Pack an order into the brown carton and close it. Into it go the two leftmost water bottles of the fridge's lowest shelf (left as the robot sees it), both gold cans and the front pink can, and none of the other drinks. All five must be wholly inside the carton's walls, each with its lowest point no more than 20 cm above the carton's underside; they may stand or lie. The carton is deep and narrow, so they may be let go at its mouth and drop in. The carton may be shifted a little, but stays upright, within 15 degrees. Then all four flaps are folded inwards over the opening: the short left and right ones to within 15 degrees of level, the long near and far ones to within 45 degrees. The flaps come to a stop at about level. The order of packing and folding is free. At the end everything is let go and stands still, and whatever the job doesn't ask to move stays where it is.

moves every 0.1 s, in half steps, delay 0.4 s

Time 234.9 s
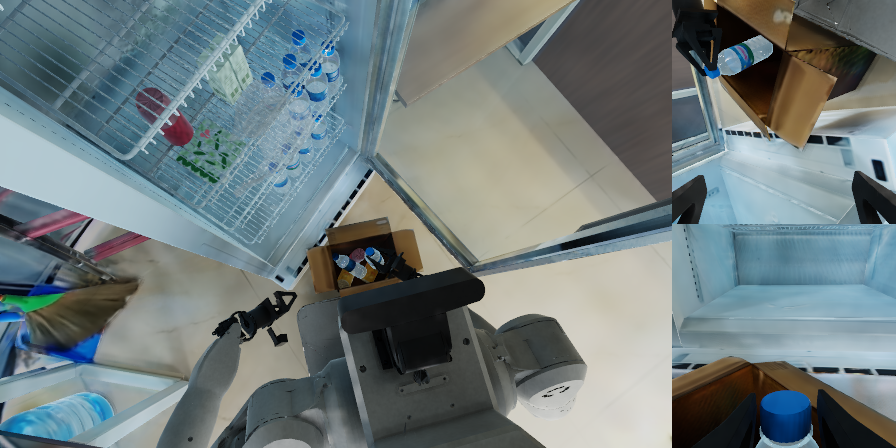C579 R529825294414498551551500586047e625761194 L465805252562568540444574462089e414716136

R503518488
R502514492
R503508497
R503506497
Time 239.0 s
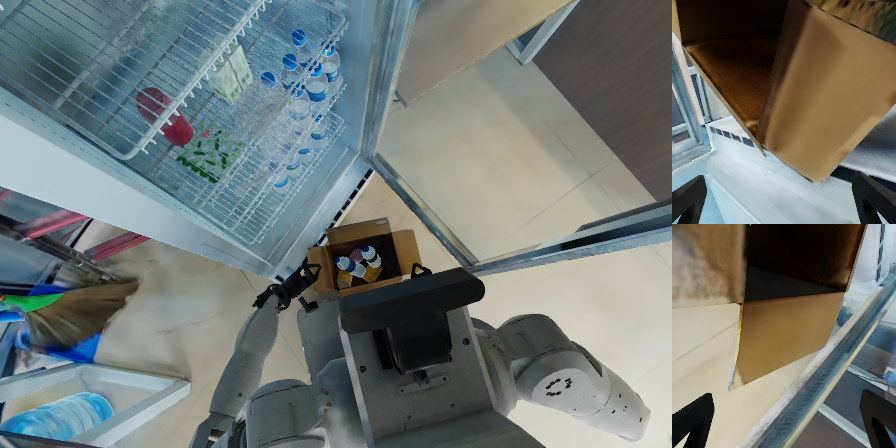C579 R571830277482567572469427561089e658735189 L482829276555567549444574462089e433748152

R472520582
R487480548
R503438521
R499410504492498500500 L498526501501498502500
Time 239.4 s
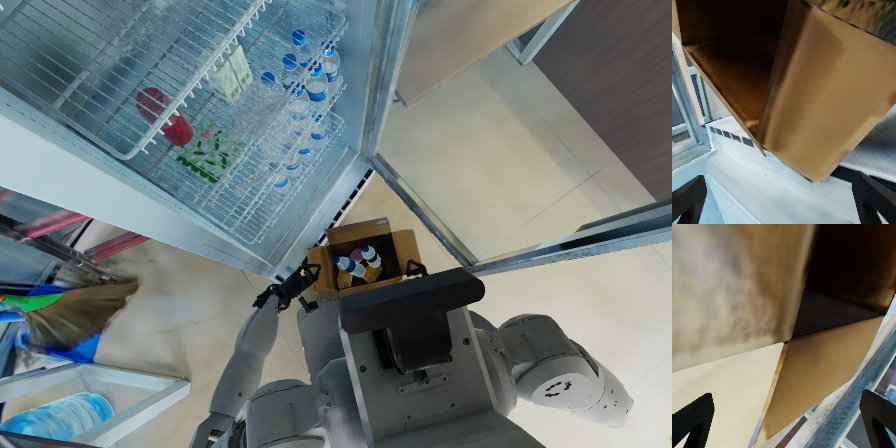C579 R569842283479568570464428560089e654742193 L482829276555567549444574462089e433748152

R495408503483498495500 L493554502501494502500
R467422501483498493500 L489572503499492502500
R437428504491500495500e478522506 L496568507500490500500
R414458498490500497500e444548493 L516544527502494501500
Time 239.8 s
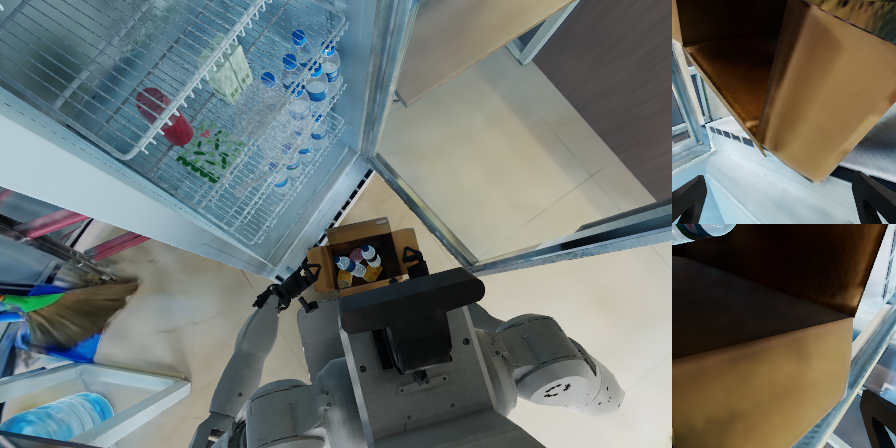C579 R566837291479569570466428560089e652745198 L482830276555567549444574462089e433749152

R398482487487502501500 L536522545
R401518482487502503500 L548508554
R419538499494502500500 L545504557
R449556505e423542479 L520470534
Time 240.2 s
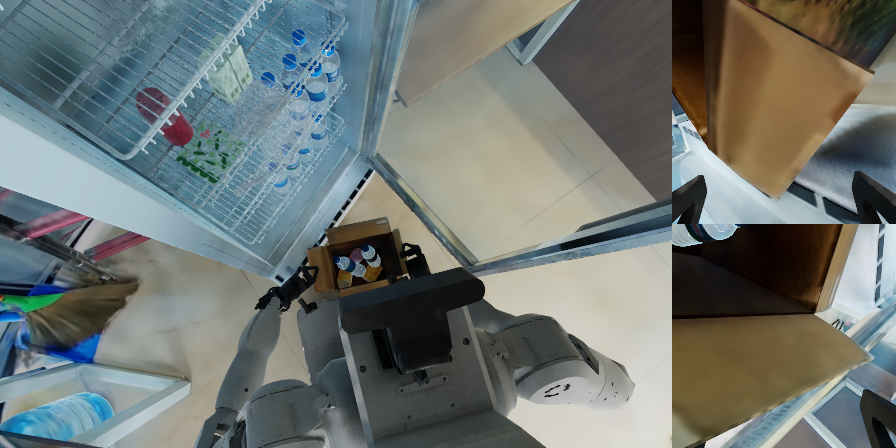C579 R561823292483577562461437567089e655744203 L479843275551570550444571458089e437752154

R465558501e433532472 L499434512
R477536492 L505398505505500495500e469474475
R489516489 L519392505505502495500e471474478
R510470492498490506500 L543402509505502495500
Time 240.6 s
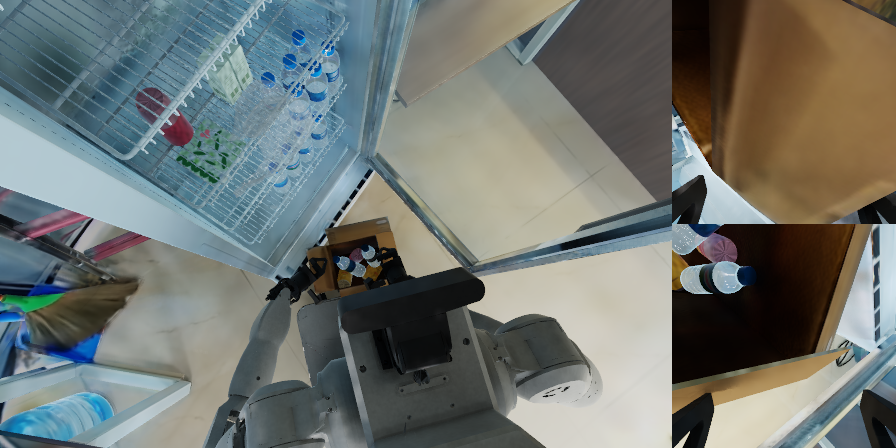C579 R543827288482581556461442571089e642754201 L487845283551569551444572458089e442757159

R523432492500482515500 L558412513505500495500
R557434488502478515500e600432498 L579436515506500493500
R569462483501480511500 L558466509503500495500
R595470471498474514500 L563474513503500495500
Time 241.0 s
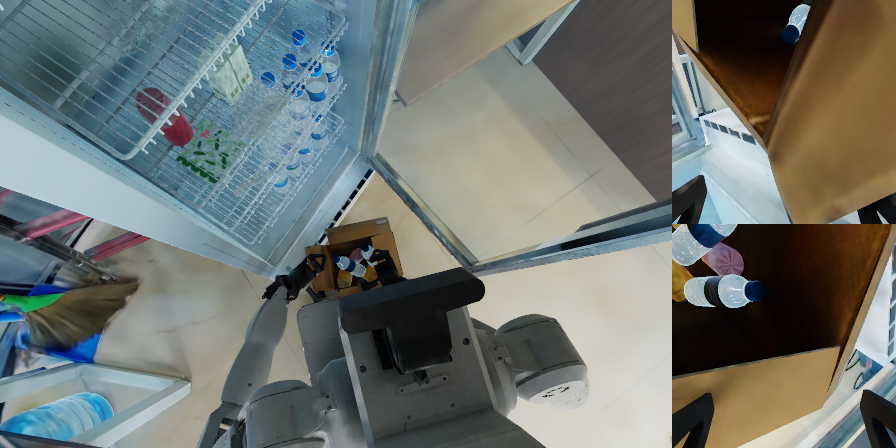C579 R540833287482581555461443572089e637756198 L487829285551569552444572459089e439754156

R592476448498462522500 L570492519503498497500
R601482425500452531500e648346542 L588502528507498496500
R582490410500442537500e634354563 L594528529506500493500e551534532
R559498394501434544500e615368580 L576556524e544532537
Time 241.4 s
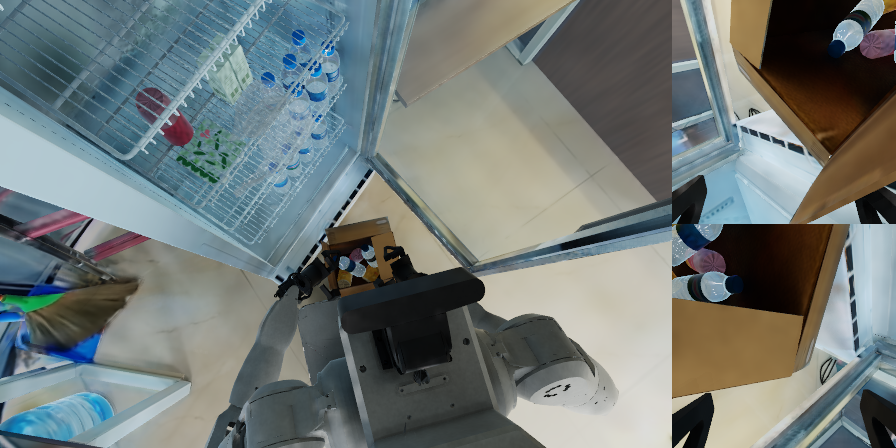C579 R549821288466577554459436565089e652745199 L499818286554565553447575461089e443756156

R540502395501438544500e589396584 L542568521
R532510397498444539500e566424580 L522566520
R525508428498464524500e543450565 L511536513
R521510468498484508500e523472545 L504512507
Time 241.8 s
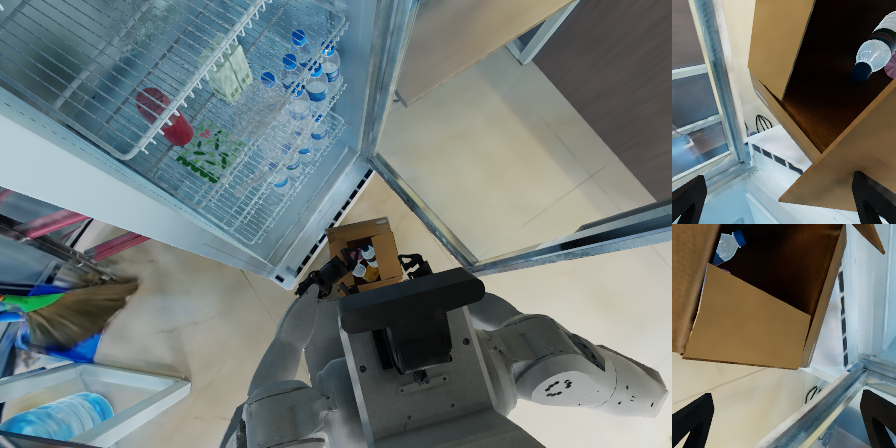C579 R558818281444569546456428554089e668730203 L516822289555563554448577463089e451760159

R510504503 L495470509501498504500
R496492514 L488444513499500510500
R498496506 L459432530500502515500
Re506496524 L431440542500502516500
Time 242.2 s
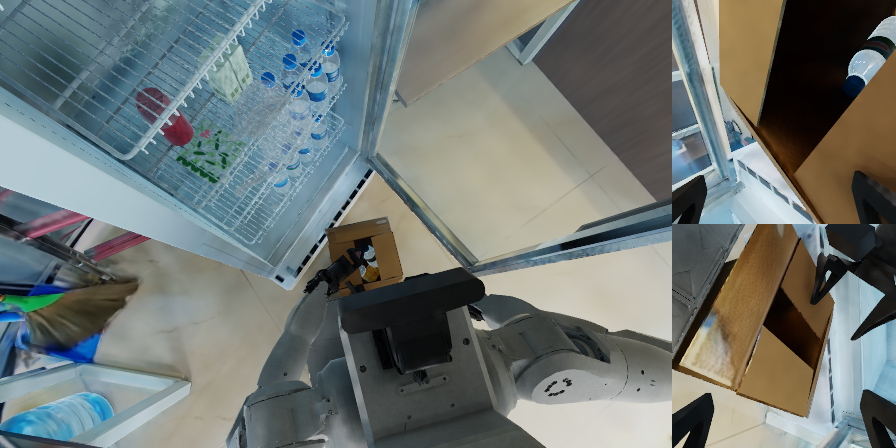C579 R563820264422557526457421543089e679718214 L519833290554564554447576463089e455763163

Re507494529 L401468552503504519500
R501498504 L400484556509510519500
R501498511 L424494546513518514500e424486546
L441498536516520510500e425482540
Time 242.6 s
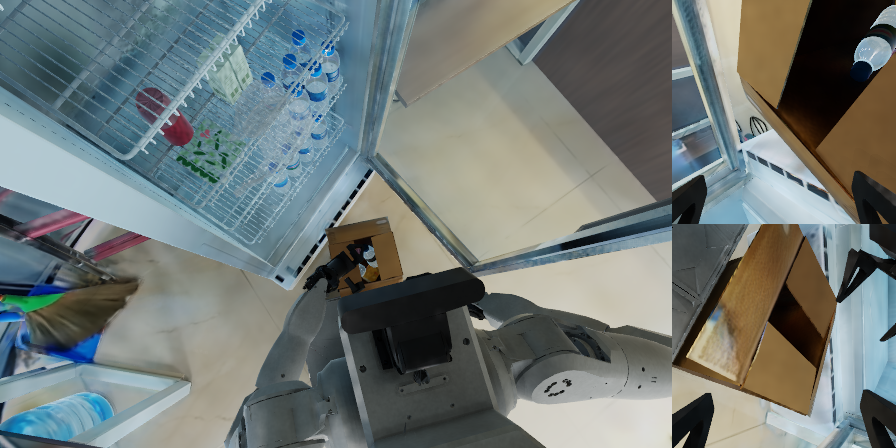C579 R563820265422556527457420543089e680717216 L515823293551568553443573462089e453763164

R498502491 L466500520511512505500
R499502496e504496516 L483500510505504503500
Re504496516
R502498507 L511500499
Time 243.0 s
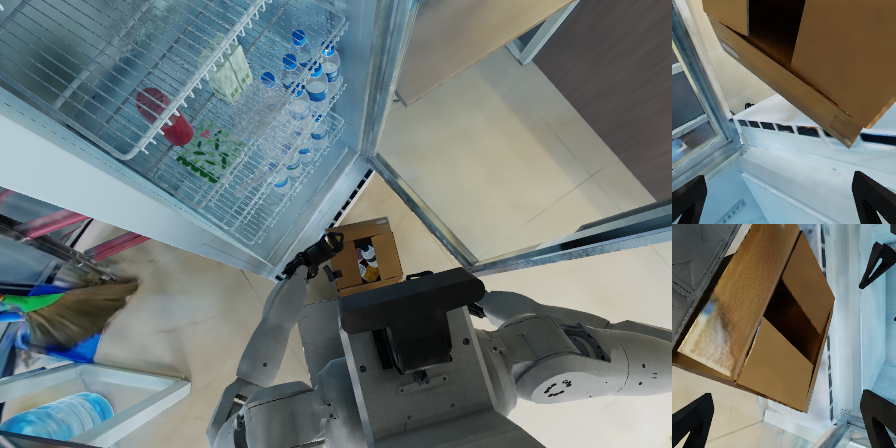C579 R563820267422556527457420542089e680717219 L498820303547570554433568471089e442762171

R501498504 L503498503
R501502496 L503498503
L504498501
hold
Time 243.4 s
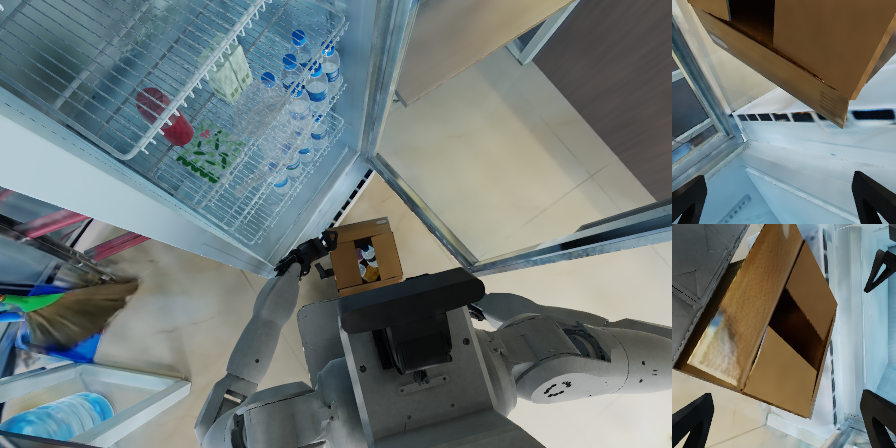C579 R563820265422556526457420542089e680716221 L494821304547570554430567475089e437760173

hold
hold
hold
hold
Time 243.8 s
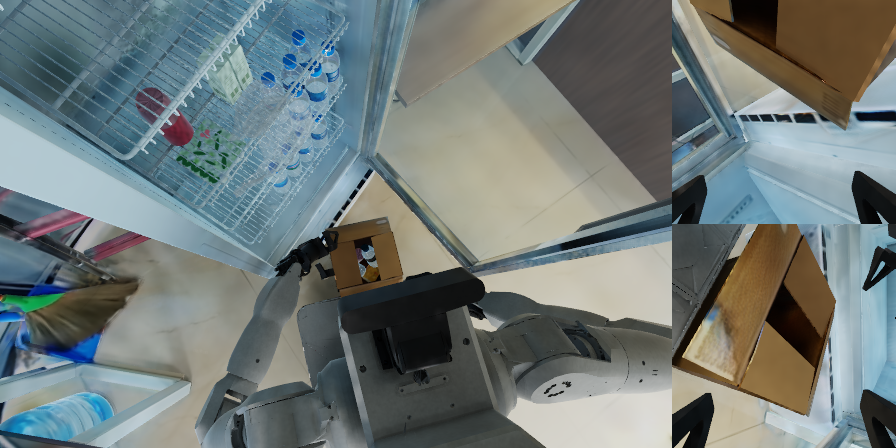C579 R563820266422556527457420542089e680716221 L495821304547569554430567476089e437760173

hold
R507524496502504501500 L506534502501508502500
R514550493503508503500 L512570503503518505500
R518570488501510502500 L509596505502522509500
R515574483499510502500 L503590511502522509500
R476550504501506502500 L517560529502512507500
R442532524 L527536546
R420516535 L547520550
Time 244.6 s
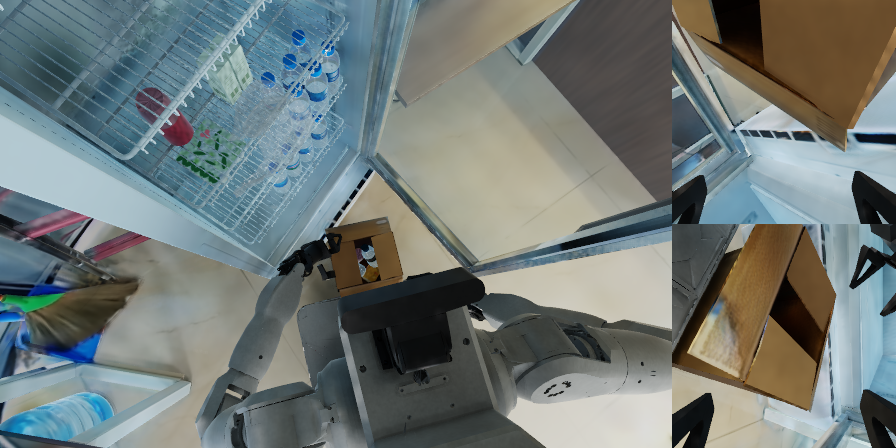C579 R565825266422554531460419542089e679719219 L498829303551569551427566483089e437761176

R421512541 L550520546
R452480526500500500500 L524480542501498498500
R475442516497500497500 L500440537503498497500
R485424525494500490500 L500402516509500490500
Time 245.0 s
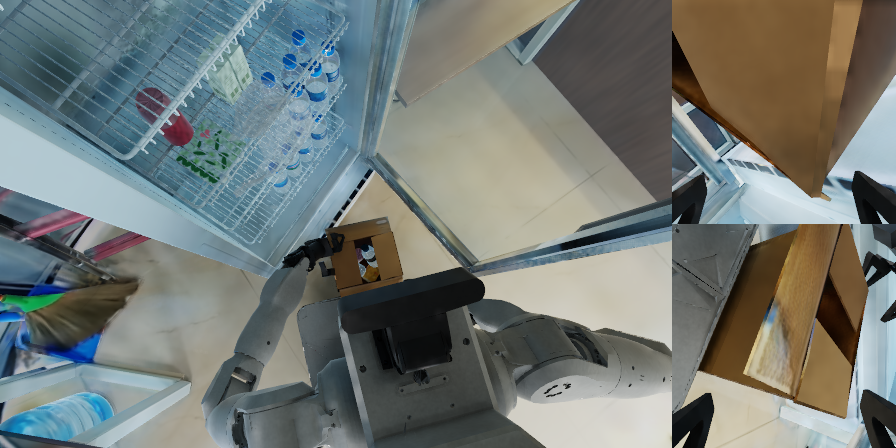C579 R561836265423555533461419544089e673727214 L501841308552571547424564489089e439764185

R489434551494500484500 L500398494511500489500
R480466573495500486500 L508418453511500489500e457472443
R475492586497500489500 L515446419509502490500e457466427
R476518574500500494500 L518492395505504491500
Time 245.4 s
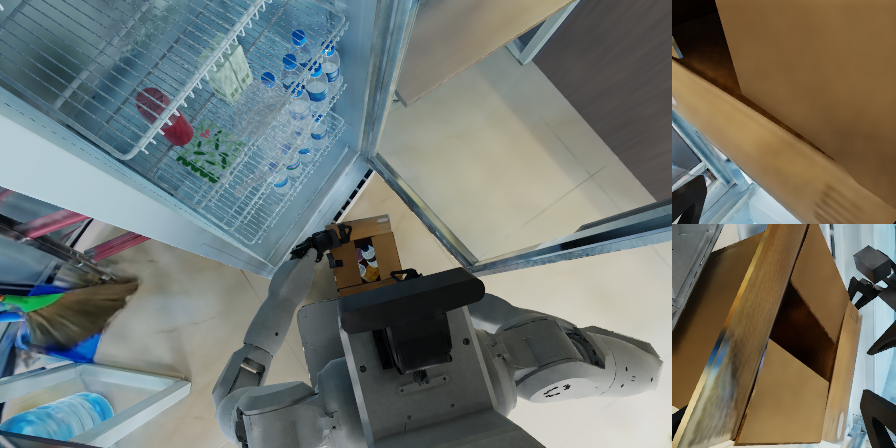C579 R552830271424556532460420545089e669733215 L506837314553570548425565489089e443766189

R481540555 L516520393502502492500
R489532526 L510548416
R493516502 L509558436
R495504495 L501536471
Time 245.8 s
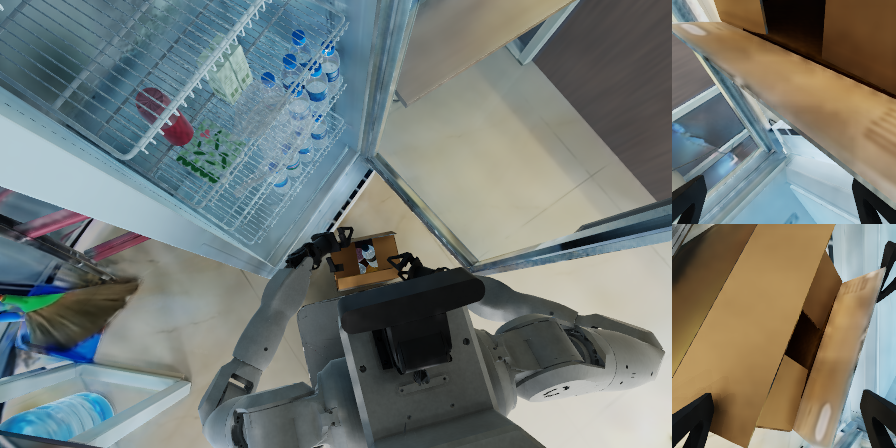C579 R549825284430565530452426548089e669733221 L507820307558560555430571495089e437762180

R495498497 L495514495
R497498497 L497498503
R499500498 L497496505
L498496506
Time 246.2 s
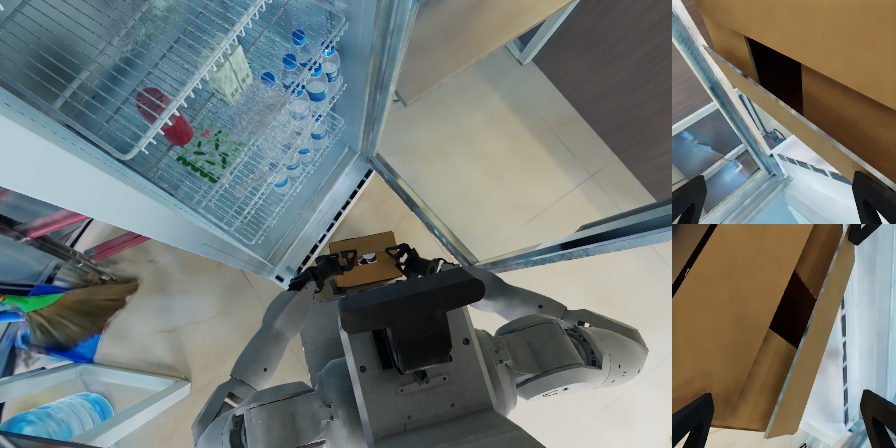C579 R549831289431566531452427548089e665739223 L510829291560559553432573496089e435758170

L497498503
hold
hold
hold
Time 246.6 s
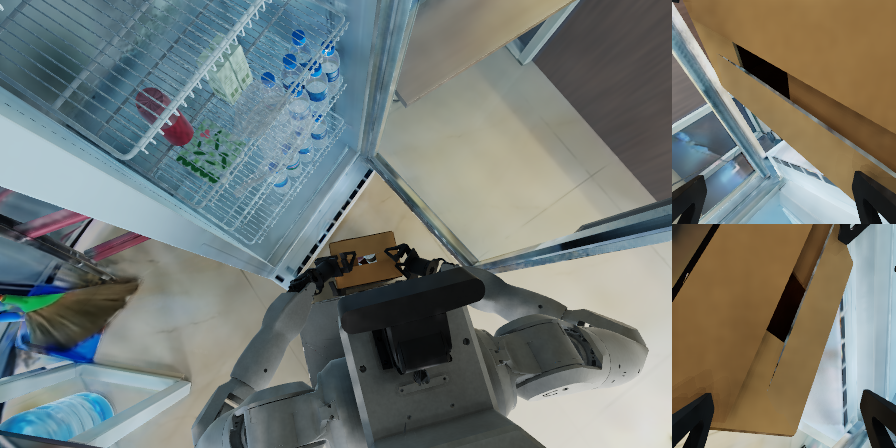C579 R548830289431566530452427548089e665739223 L510830291560560553432573496089e435758170

R502468494 L491470494
R503438490 L485438486
R513406474 L461418459
R533398468 L436428429
R538414456 L424450412
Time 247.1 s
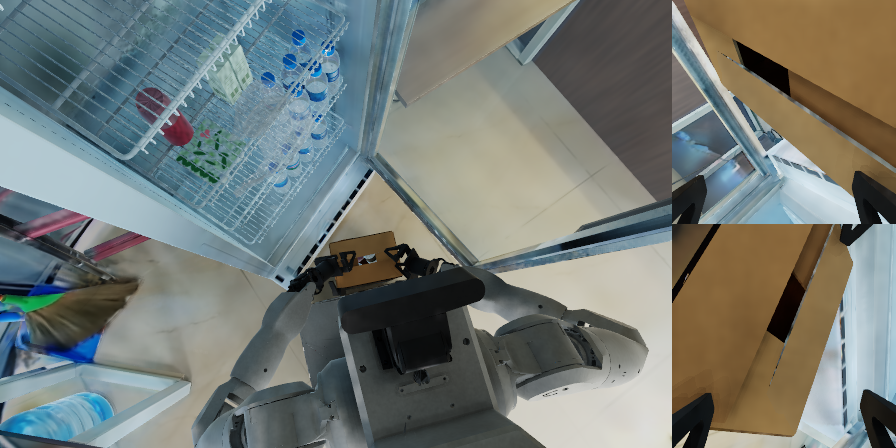C579 R548830289431565530452427548090e666738223 L510829292560559554432573496089e434757169

R526458465 L448478432
R520464470 L452478438
R515480483 L472478459
R510490486 L467470454
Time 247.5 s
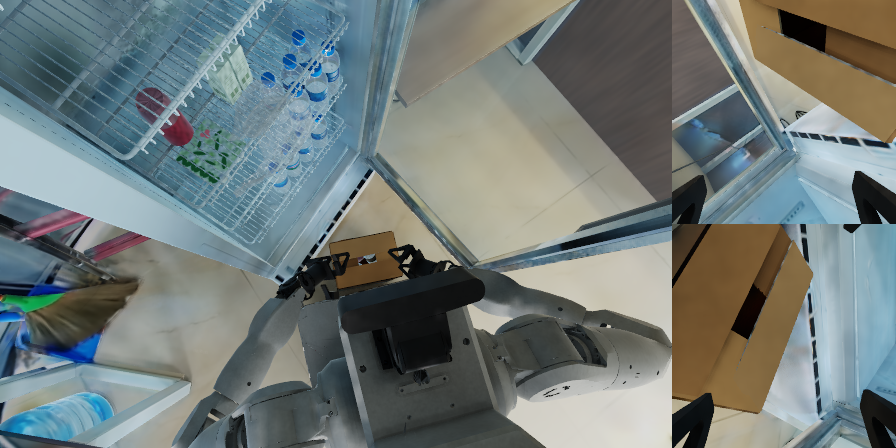C579 R550811285430564531453425547090e674728223 L502812286561557556433574497089e425749162

L458478449
R501500502 L471484461
R501500502 L491500473
L502506492
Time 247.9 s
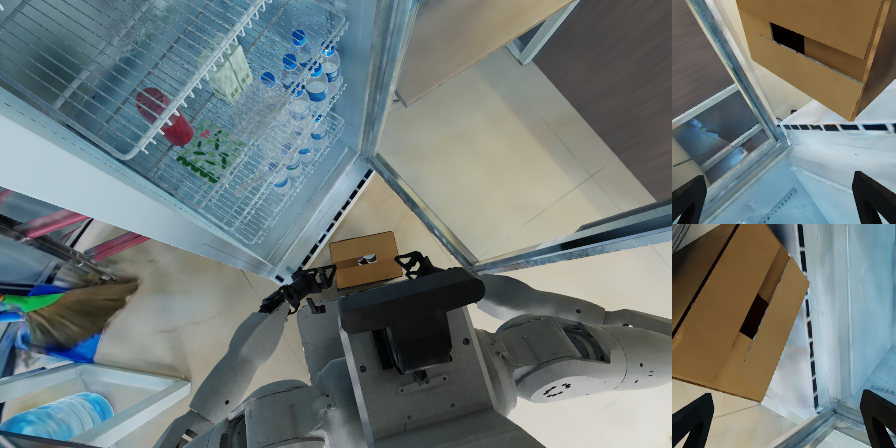C579 R553805279430565530452427548090e679719225 L493807277560558555432573496089e415736155

L503504497
L503502497
L501502498
hold
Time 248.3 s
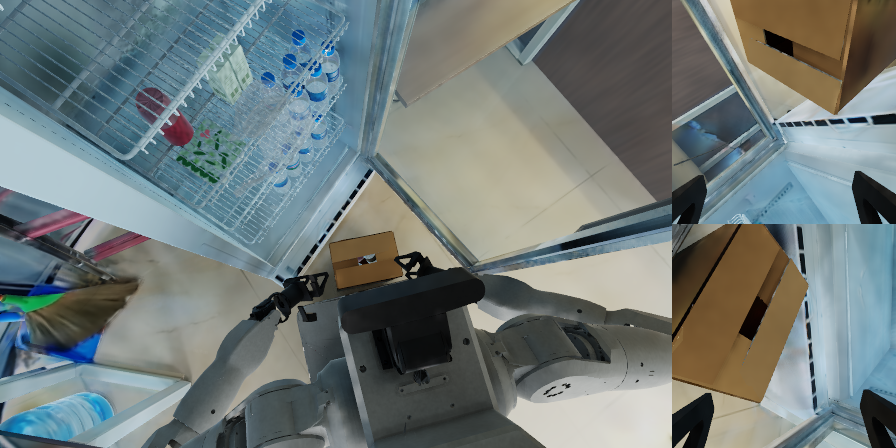C579 R553804279430565530452427548090e680718225 L488804271560559554431572496089e409729153

hold
hold
hold
hold
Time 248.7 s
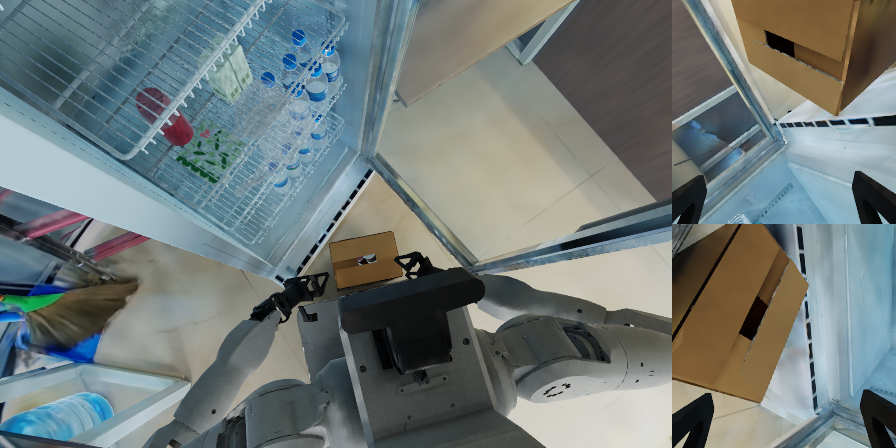C579 R553804279430565530452427548090e680718225 L488804271560559554431573496089e410729153

hold
hold
hold
hold
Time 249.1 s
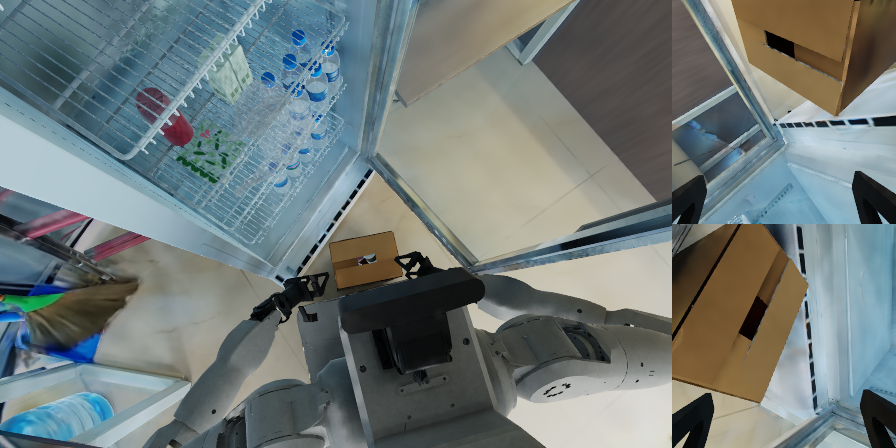C579 R553804279430565530452427548090e680718225 L488804271560559554431573496089e410729153

hold
hold
hold
hold
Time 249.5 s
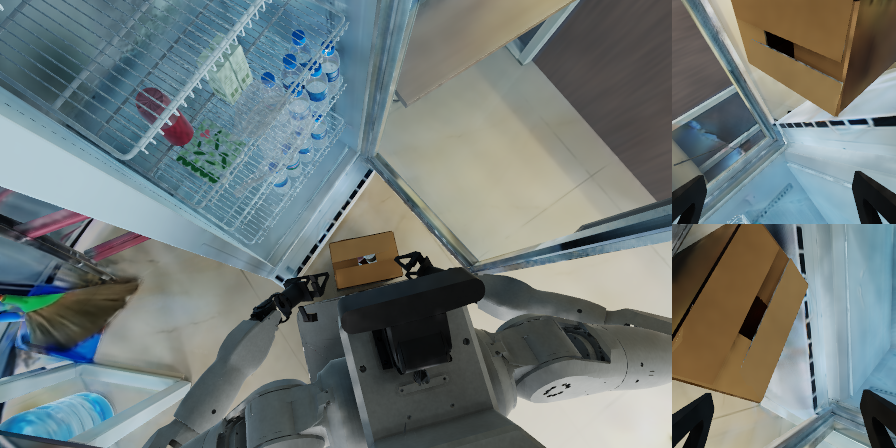C579 R553804279430565530452427548090e680718225 L488804271560559554431573496089e410729153

done
